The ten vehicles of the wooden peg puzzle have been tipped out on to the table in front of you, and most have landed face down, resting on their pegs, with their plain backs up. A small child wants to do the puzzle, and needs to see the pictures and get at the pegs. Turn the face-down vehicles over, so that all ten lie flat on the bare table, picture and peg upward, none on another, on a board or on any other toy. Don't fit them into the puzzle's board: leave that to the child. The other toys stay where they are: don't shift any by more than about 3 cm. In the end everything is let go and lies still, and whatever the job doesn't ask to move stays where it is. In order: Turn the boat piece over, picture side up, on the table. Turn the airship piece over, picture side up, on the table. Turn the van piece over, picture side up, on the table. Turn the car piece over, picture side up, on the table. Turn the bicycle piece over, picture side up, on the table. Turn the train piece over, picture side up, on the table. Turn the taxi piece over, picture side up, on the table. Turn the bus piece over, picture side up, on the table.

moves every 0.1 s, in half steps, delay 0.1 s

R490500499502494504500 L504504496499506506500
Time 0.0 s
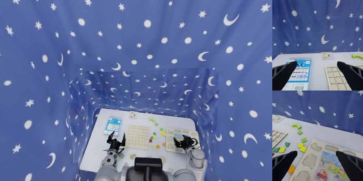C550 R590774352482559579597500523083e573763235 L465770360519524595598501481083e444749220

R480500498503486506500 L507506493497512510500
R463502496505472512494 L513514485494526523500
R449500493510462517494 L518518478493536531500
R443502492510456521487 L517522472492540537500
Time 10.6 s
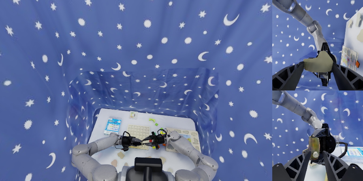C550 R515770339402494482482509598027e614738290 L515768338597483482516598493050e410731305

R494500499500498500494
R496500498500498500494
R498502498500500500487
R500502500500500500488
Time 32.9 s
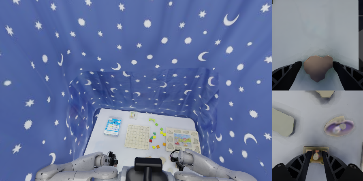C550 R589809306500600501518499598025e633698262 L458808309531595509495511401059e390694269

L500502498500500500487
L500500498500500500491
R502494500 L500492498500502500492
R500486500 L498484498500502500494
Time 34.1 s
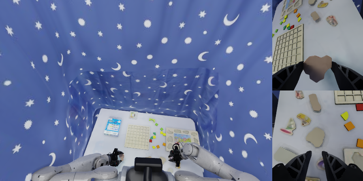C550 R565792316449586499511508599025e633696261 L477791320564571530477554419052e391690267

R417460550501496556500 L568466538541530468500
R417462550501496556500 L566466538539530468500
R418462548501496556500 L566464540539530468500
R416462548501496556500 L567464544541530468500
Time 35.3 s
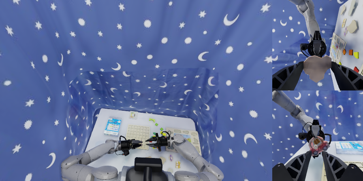C550 R521772339400500492492509599025e617740279 L514771339600500508501600491052e400730288

hold
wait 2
R496496500
R490494499498500502500
R480492498
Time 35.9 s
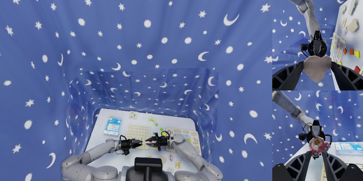C550 R520772339400500492492509599025e617741279 L514771339600500508501600492052e401730288

R474492499498500504500
R474492497
R476494498
R484496498
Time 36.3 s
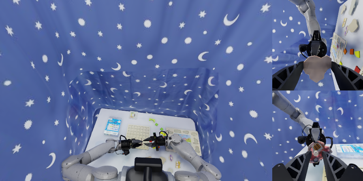C550 R515770339400498493493509599025e615742280 L514771339600500508501600492052e401730288

R490498499
R496500498500500502494
R496498498500500502494
R498500500500500500487
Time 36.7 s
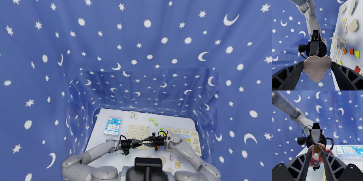C550 R514770339400497492492509599020e615742280 L514771339600500508501600492052e401730288

R500500500500500500489
R500500500500500500491
R500500498500500500493
R500500500500500500494
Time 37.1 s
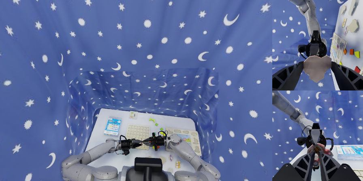C550 R514770339400497493492509599010e615742280 L514771339600500507501600491052e401730288

R500500500500500500495
R500500500500500500495 L498500500500500500519
R500500500500500500504 L498500500500500500519
R512502497502500498500 L484500502
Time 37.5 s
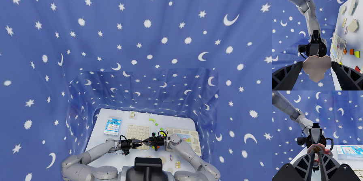C550 R514770339400497493492509599010e616742280 L514771339600500508501600491069e400729288

R524506496501500494500 L472500503500500500489
R557516486504496480500 L435502516500500500487
R580522474509494467500 L406500527500500500488
R603530466514494454500 L385504541500498502487
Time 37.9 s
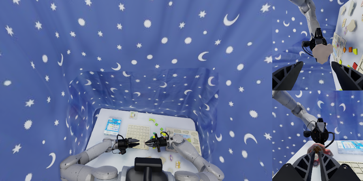C550 R525774336401512490491507599010e621734277 L501771342600499508502600492056e399727287

R610534457515490446500 L384502544500500502487
R614536455514490442500 L411504535500500502487
R614534453516490442500 L440502526498498502487
R616536452516490442500 L471502511498500502487
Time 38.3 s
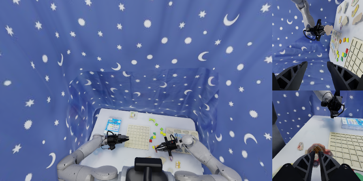C550 R549782326415552487485500599010e630715269 L483771349600499508501600491036e397723286

R614536451514490442500 L488502503500500502491
R612536449512490443500 L500502498500500500495
R613536447512490443500
R613536447512490443500
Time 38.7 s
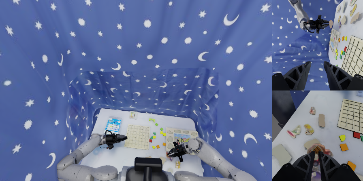C550 R571789318442581489479498598010e633697263 L482771350600500508501600492027e397723286

R613536447512490443500
R607536447513488445500e484414500
R605538447511490447500e483428510
R580542454508492459500 Le499490510
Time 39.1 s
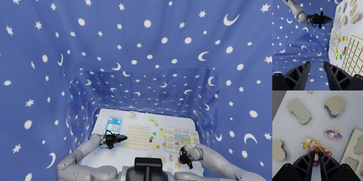C550 R598798308487599498470498595010e631680260 L482771350600500508501600492026e397722287

R555544464505494471500 Le499490510
R528542479501496486500
R505540489
R504528498
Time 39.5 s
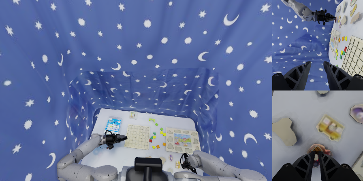C550 R605807303500600500466500594010e631680261 L482771350600500508501600492026e397722287

R502516498
R502506500502502500516
R502504500502502500516
R502502500500500498511
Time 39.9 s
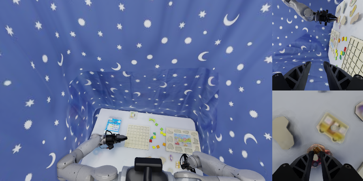C550 R605809303500600500467499594023e631683262 L482771350600500508501600491026e397722287

hold
hold
hold
hold
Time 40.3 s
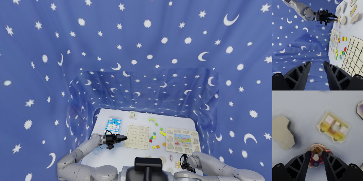C550 R606809303500600500467500594025e631682262 L482771350600500508501600492026e397721288

R500490500
R500482500
R497470492500490500500
R494464482500480498500
R492472463499462494510
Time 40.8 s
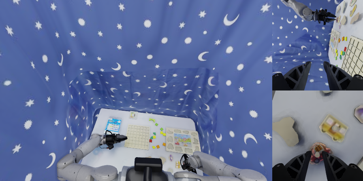C550 R606804301501600500461500592025e630676262 L482771350600500508501600492026e397721288

R487482447499448494510
R484492435497446494512
R484496437497446494507
R487498449496460496506
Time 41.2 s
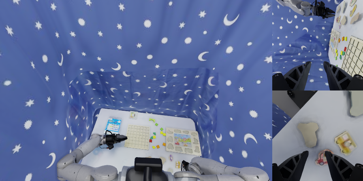C550 R603801291506600503428502569040e627668263 L482771350600500508501600492026e397721288

R491498465496476496500
R496500482498488498500
R497500492
hold
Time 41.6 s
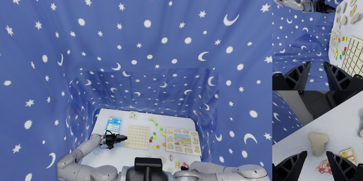C550 R602801287507600502421504561043e626667265 L482771350600500508501600492026e397721288

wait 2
R498504498498502502500
R496510496496504504500
R494520499494504505500
R492526497495504507500
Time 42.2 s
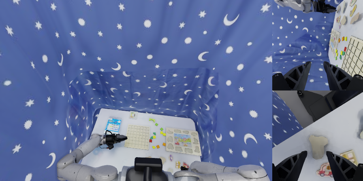C550 R601802286505600499422504562043e626668265 L482771350600500508501600492026e397721288

R494528499496504504500
R498526498496502502500
R500518500
R502512502
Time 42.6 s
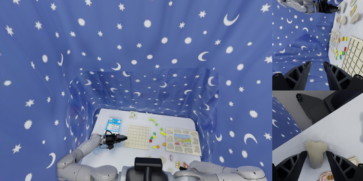C550 R600808286502600496423504563043e629674265 L482771350600500508501600492026e397721288

R502506500500500500494
R502504500500500500494 Le499490510
R502502502500500500487 Le499490510
R500502500500500500487
